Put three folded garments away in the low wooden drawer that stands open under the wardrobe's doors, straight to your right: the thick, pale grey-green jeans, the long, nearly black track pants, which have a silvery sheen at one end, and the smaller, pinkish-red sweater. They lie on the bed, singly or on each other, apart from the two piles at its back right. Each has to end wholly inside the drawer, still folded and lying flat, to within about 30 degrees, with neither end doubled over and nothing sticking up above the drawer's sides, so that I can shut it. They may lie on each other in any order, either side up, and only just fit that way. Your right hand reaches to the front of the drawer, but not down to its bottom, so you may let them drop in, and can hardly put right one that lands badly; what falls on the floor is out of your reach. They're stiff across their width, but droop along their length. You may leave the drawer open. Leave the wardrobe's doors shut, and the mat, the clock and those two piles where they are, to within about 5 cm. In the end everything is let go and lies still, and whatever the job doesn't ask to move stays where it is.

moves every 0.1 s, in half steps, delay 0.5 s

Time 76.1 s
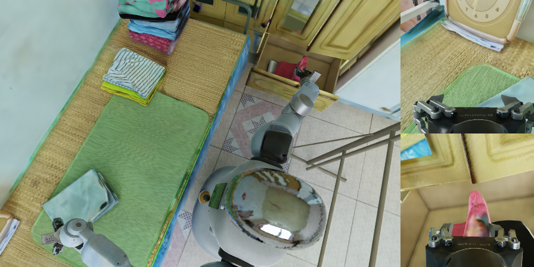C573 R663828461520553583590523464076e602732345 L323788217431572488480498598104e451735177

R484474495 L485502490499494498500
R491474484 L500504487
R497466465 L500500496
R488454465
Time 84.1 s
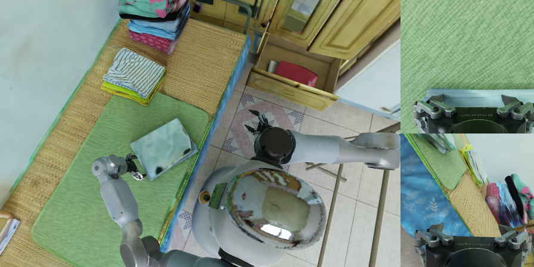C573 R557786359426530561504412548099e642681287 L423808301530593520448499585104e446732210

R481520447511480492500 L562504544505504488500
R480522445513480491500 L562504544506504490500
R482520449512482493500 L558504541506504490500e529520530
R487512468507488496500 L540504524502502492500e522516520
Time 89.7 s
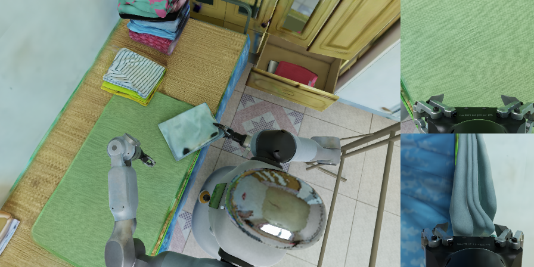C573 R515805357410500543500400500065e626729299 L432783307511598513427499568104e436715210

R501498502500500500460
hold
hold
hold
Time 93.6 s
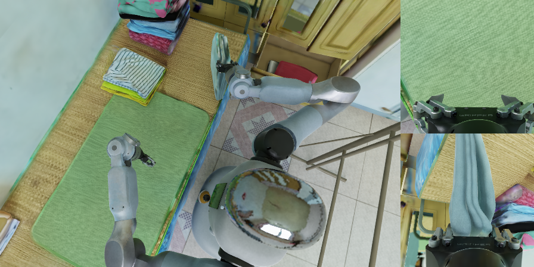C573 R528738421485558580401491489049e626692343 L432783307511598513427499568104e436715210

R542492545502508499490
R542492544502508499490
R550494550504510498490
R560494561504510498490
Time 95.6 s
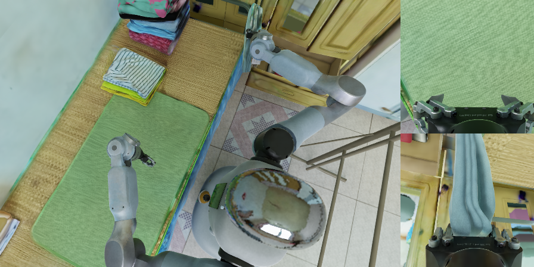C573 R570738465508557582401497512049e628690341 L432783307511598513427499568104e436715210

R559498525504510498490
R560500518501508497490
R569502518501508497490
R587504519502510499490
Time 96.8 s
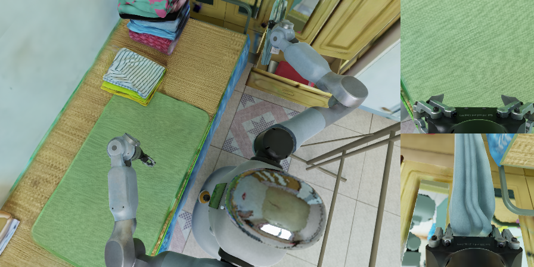C573 R602741478518556581403498523049e629690338 L432783307511598513427499568104e436715210

R565506504499508498490
R550508505502506499490
R548508504
R545510503502506499490
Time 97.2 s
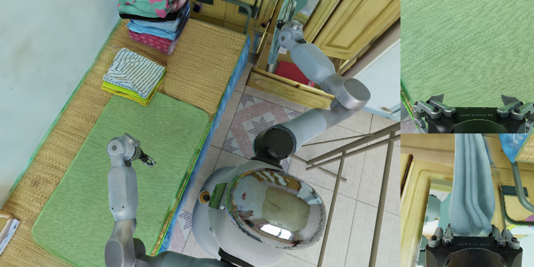C573 R614743479521556580404498527049e631690336 L432783307511598513427499568104e436715210

R538506503
R527504504
R524502503
R523502501502504499490
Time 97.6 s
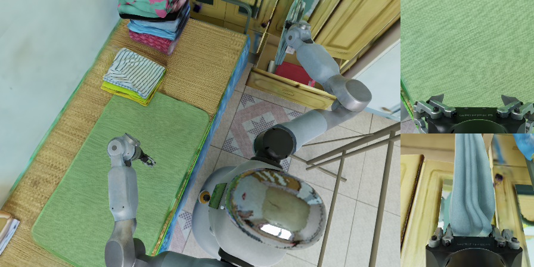C573 R624745480524556579405498530049e631690334 L432783307511598513427499568104e436715210

R523502501
R522502502
R522502504
R519498501
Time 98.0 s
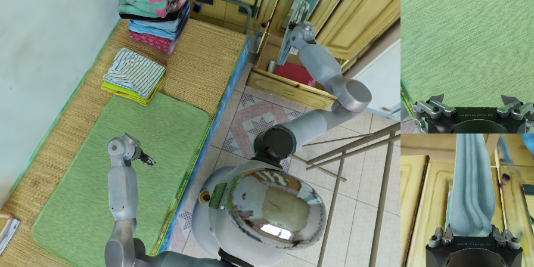C573 R629747480525556579405498531049e632690334 L432783307511598513427499568104e436715210

R513496500
R507496501
R506496503
R506496503
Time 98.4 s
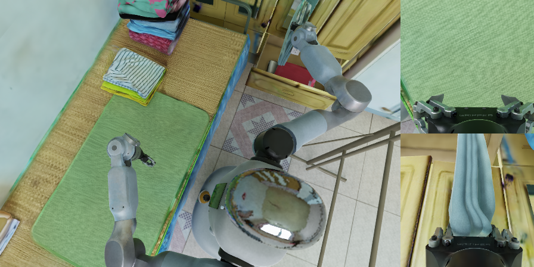C573 R632748480526556579405498532049e632690334 L432783307511598513427499568104e436715210

R504498500
R500498500
hold
hold
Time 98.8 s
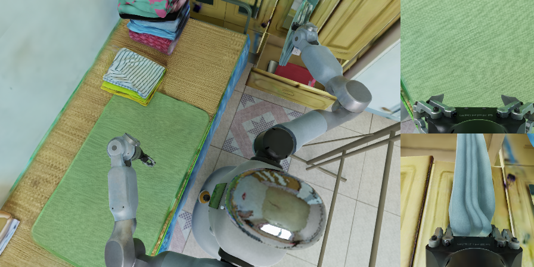C573 R633748480526556579406498533049e632690334 L432783307511598513427499568104e436715210

hold
R507528501502504499490
R514558501504504500490
R516576500503504501490
R513574500
R507574501503502501490
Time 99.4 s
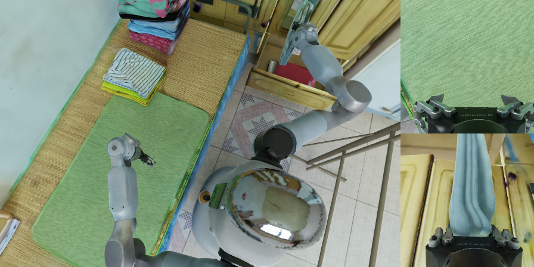C573 R634748480527555579406498533049e631691334 L432783307511598513427499568104e436715210

R503574501
R504576500501500502490
R502574499502500504490
R504574498
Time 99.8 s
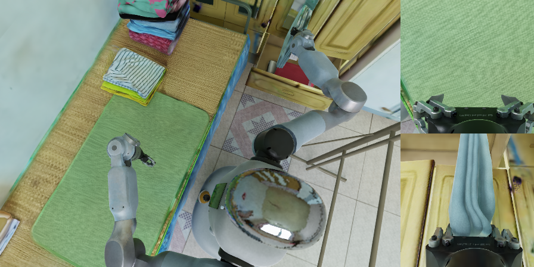C573 R636760480529553580407497536049e630695335 L432783307511598513427499568104e436715210

R513570491501500502490
R523566483502500504490
R528558480
R539552472499502503490e500514491
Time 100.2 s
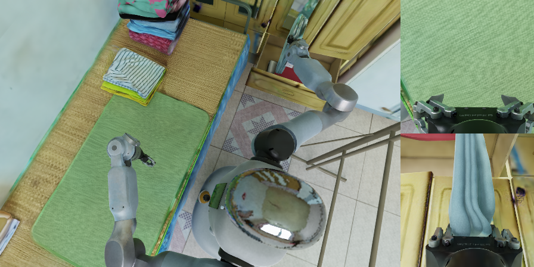C573 R637775480528552581407495536049e627702337 L432783307511598513427499568104e436715210

R545542469500502504490e504508486
R544534472
R547538466498504501490
R545546462497502504490
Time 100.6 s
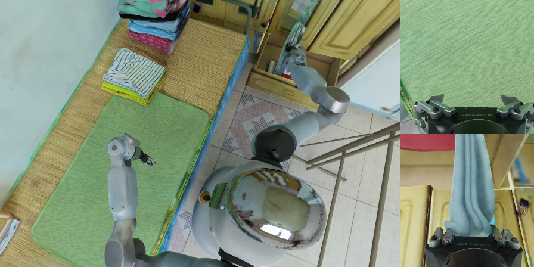C573 R640789477527552581407493536049e626707336 L432783307511598513427499568104e436715210

R544544463
R547544466497504504490
R547548468
R541544471
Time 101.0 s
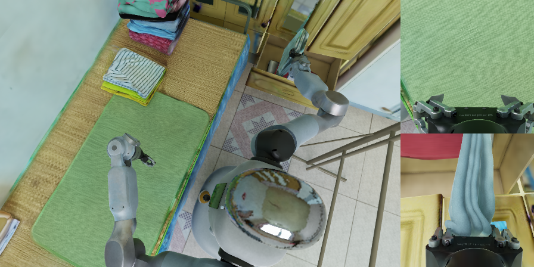C573 R648794473527551582408490537049e626710334 L432783307511598513427499568104e436715210

R547546470496504502490
R548550474498502505490
R541542478
R549544476496504502490
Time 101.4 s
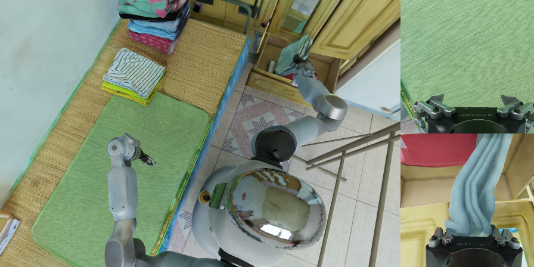C573 R656801468526551582408487538049e626714331 L432783307511598513427499568104e436715210

R548550479497502504490
R540540481
R544540481496504502490
R547546482499502503490
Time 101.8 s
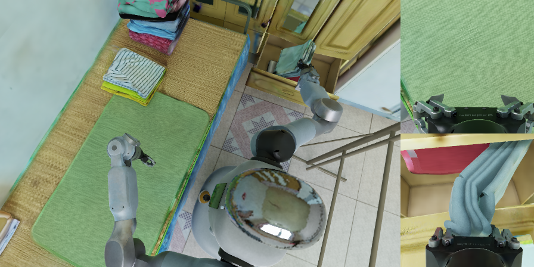C573 R665809464527552581409486539049e623719332 L432783307511598513427499568104e436715210

R539536484
R530518484498506501534
R514504492498504501534
R502500499498500501529
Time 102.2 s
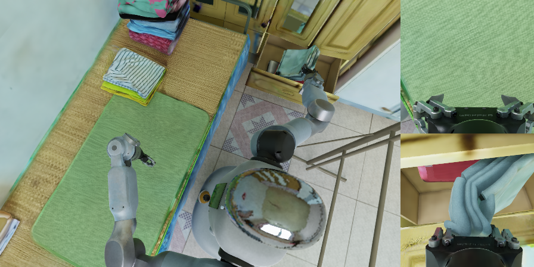C573 R673816461527552581410484540049e616725336 L432783307511598513427499568104e436715210

R501500497498500501511
hold
R499504498e495500503
Re492502506
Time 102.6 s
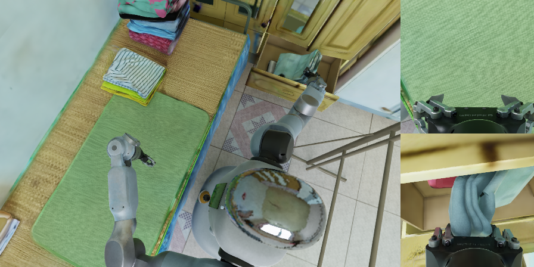C573 R677821459527552581410483541071e607730343 L432783307511598513427499568104e436715210

hold
R502488487
R503476476
R495470473
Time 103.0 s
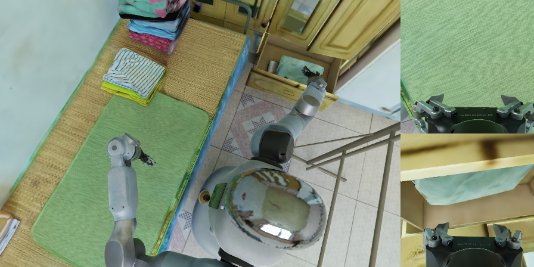C573 R677821459527553580410483541081e608729342 L432783307511598513427499568104e436715210

R482466487
R482458480
R486454469
R477436462e558422444
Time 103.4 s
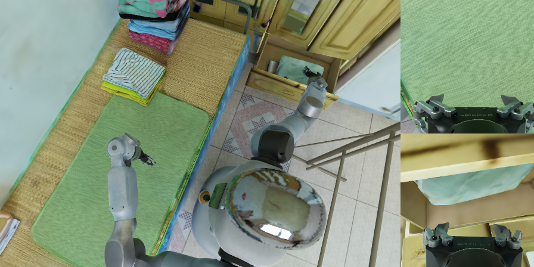C573 R680819455529554579411484543081e614726337 L432783307511598513427499568104e436715210

R468424458e557408442
R465420455
R464422454
R475452475
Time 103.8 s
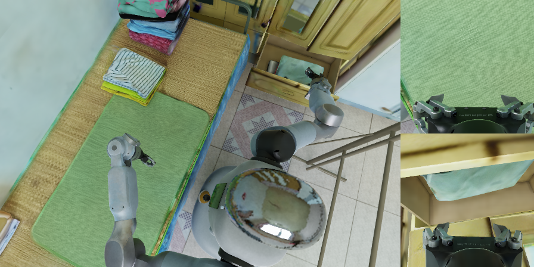C573 R679811450528553580411484542081e628716323 L432783307511598513427499568104e436715210

R486486496
R494500506
R500500504
R500500504
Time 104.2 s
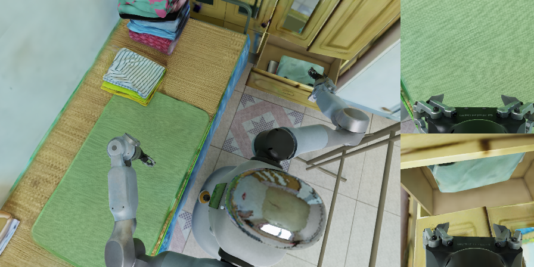C573 R674795440528553580411484542081e637702313 L432783307511598513427499568104e436715210

R502500504
R502500504
hold
hold
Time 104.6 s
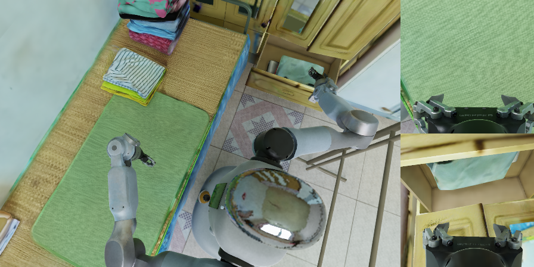C573 R672793439527554580410483541081e639697309 L432783307511598513427499568104e436715210

hold
hold
hold
hold
hold
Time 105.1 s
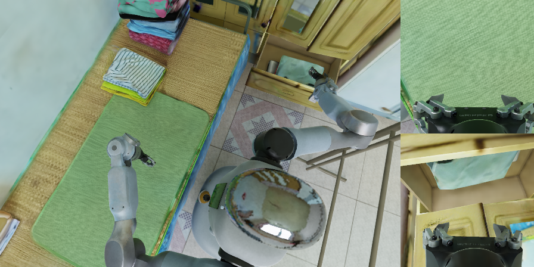C573 R673793439527553580410483541081e639697309 L432783307511598513427499568104e436715210

hold
hold
hold
hold
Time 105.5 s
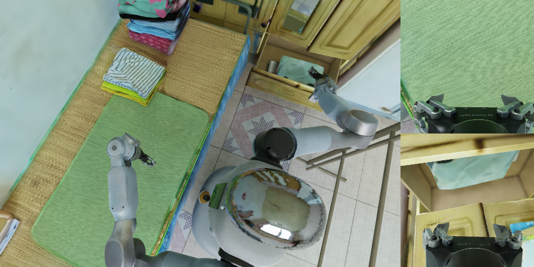C573 R673793439527553580410483541081e639697309 L432783307511598513427499568104e436715210

hold
hold
hold
hold
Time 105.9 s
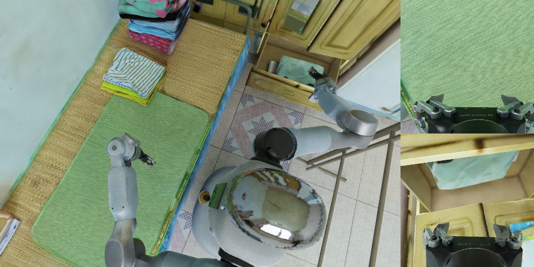C573 R673793439527553580410483541081e639697309 L432783307511598513427499568104e436715210

done
